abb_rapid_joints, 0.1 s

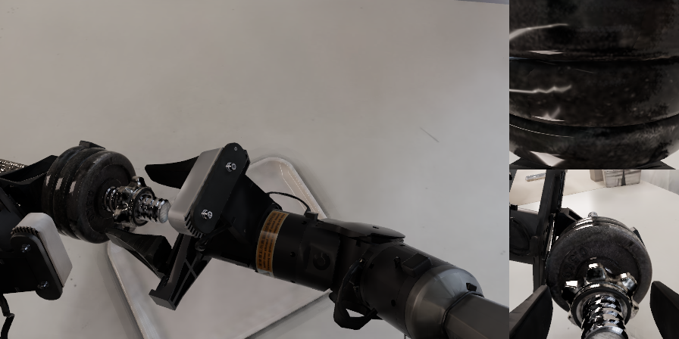R joints 32 109 -57 -52 -46 36, 302 115 173, 26 94 -24, 96 -28 -8, 68. L joints -5 85 -14 23 -51 63, 338 219 139, 89 -32 -33, -38 -14 -91, 23. Camera 92 -18 647, 48 5 -88, 11 -99 0
T_ROB_R: MoveAbsJ [32.5,108.5,-57.3,-52.0,-45.9,36.5], vmax, fine, tool0;
T_ROB_R: g_MoveTo 68.3;
T_ROB_L: MoveAbsJ [-5.0,84.9,-14.2,22.6,-50.7,62.5], vmax, fine, tool0;
T_ROB_L: g_MoveTo 23.1;

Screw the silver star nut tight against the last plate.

T_ROB_R: MoveAbsJ [32.5,109.0,-57.3,-50.5,-46.0,-0.8], vmax, fine, tool0;
T_ROB_R: g_MoveTo 68.6;
T_ROB_L: MoveAbsJ [-4.7,84.0,-14.6,22.5,-56.8,61.4], vmax, fine, tool0;
T_ROB_L: g_MoveTo 0.0;
